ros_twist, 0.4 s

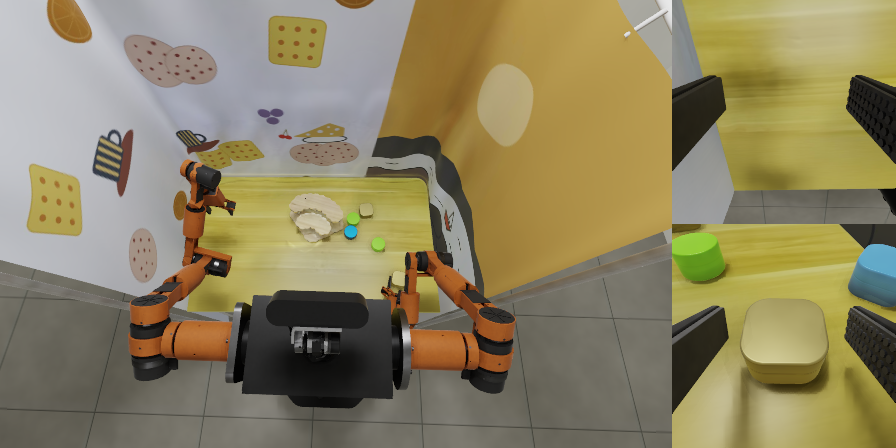R 265 -283 48, 85 -16 -50, -18 -98 0, 72. L 455 405 218, 1 2 -100, -2 -100 -3, 73. Camera -14 -27 1377, 35 0 -93, 4 -100 1

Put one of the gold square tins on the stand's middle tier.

right_twist: {linear: {x: 0.006, y: 0.008, z: -0.048}, angular: {x: 0.00, y: 0.00, z: 0.00}}
right_gripper: {position: 0.072}
left_twist: {linear: {x: 0.000, y: 0.000, z: 0.000}, angular: {x: 0.00, y: 0.00, z: 0.00}}
left_gripper: {position: 0.073}
